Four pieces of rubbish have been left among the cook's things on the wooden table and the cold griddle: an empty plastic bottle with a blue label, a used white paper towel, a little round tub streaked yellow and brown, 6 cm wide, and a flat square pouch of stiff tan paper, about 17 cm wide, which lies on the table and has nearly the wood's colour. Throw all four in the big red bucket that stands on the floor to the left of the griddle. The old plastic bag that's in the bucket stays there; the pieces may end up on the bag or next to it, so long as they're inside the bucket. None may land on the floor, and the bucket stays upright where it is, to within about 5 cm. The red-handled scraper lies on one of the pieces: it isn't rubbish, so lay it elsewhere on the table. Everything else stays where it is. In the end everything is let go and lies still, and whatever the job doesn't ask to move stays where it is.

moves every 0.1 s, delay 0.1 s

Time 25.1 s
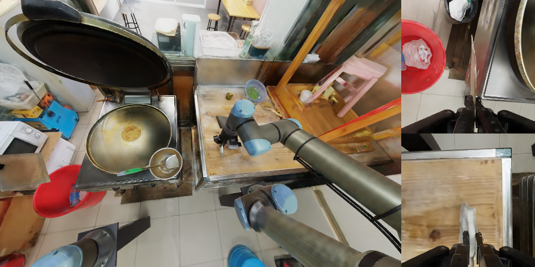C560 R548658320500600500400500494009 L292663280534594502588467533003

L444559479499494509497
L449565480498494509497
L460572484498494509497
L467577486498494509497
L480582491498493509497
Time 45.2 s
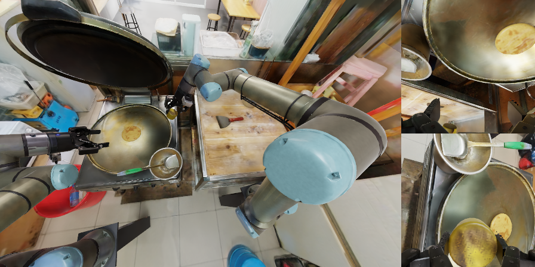C560 R471642356455587478416451476059 L407640318559564550432506573087

R438498449502478508490 L574477521511510492500
R452499461502483506490 L558482517509508494500
R465500470501488505490 L543487513506506496500
R483501486501494502490 L520494506503503498500
R492501494 L509497502
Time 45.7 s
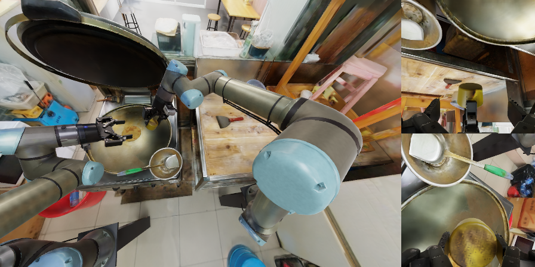C560 R449641337454583468431444454059 L433632326571550550443500582087

hold
R500502500
R500502500
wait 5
L506505504
L512509508
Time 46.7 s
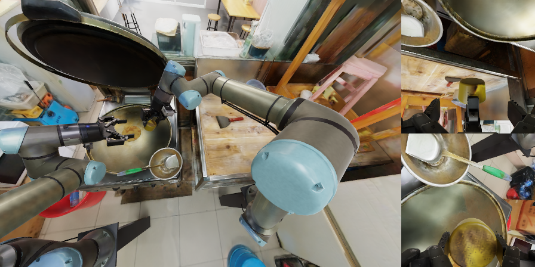C560 R448641336454583468432444453059 L434631326571550549443500582087

L524517517
L532520522
L533521523
L529518519
L520513514
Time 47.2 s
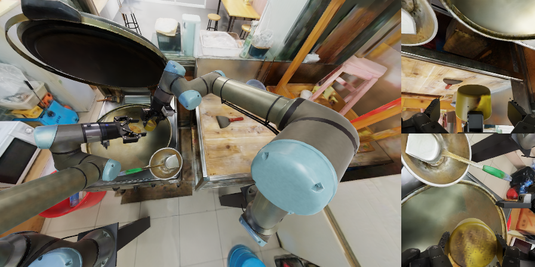C560 R448641336454583468432444453059 L445639334571550549443500582087

L517510511
L508505507500500500460
L504501504500500500460
L500499501501500500460
L500498500501500500460
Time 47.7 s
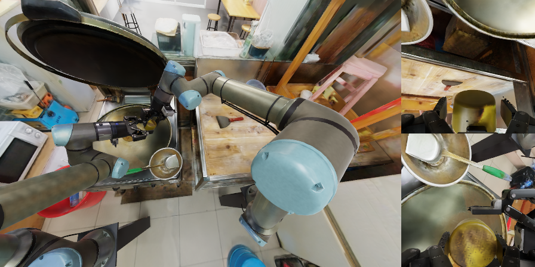C560 R448641336454583468432444453059 L450643337571550549443500582064

L500498501501500500460
L501499500500500500460
L501499500500500500460
L501498500500500500460
hold
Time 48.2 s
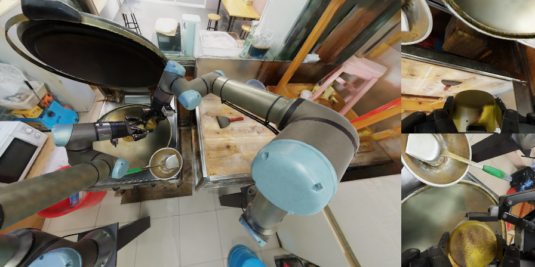C560 R448641336454583468432444452059 L450643337571550549443500582054

hold
hold
hold
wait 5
R500500501500500500516
R500500501500500500516
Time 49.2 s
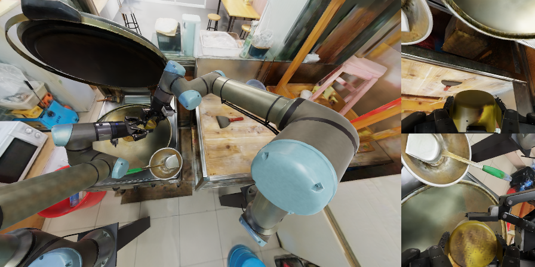C560 R448641336454583468432444453059 L450643337571550549443500582054

R506490504500500500516
R511481508500500500512
R532465513500500500512 L489500495499500501490
R547457515500500500512 L477501489499500503490
R567461513500500500512 L454505477496500506490
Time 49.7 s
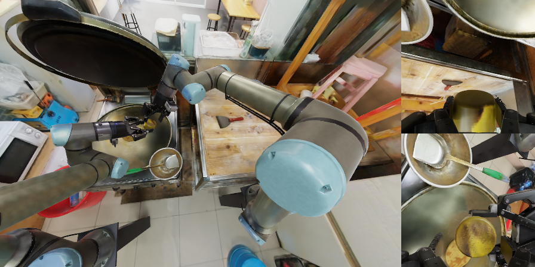C560 R455633339454583467432444453081 L448642336571551549443500582054

R572473508 L440509470495500507490
R561487503 L427513467494500508490
R544492501 L426516468494500508490
R521498500 L424521470494500508490
R510498500 L425523471495499508490
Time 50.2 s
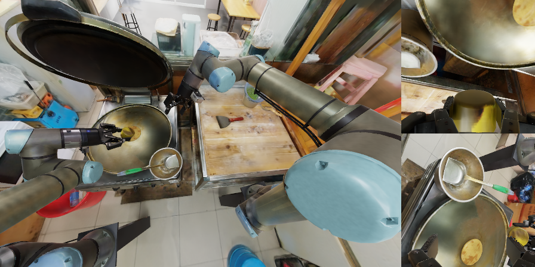C560 R480624343454583467432444453087 L421647323565562545443500582054

L425527474495499507490
L426528475495500507490
L425530476494500507490
L425530476495500508490
L425531476494500508490
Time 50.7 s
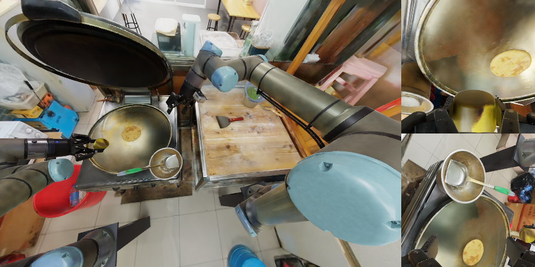C560 R481624343454583467432444453087 L387659311557572539443500582054

L425530476494500508490
L426530476494500508490
L425530476495499508490
L426531476494500508490
L425531476494500508490
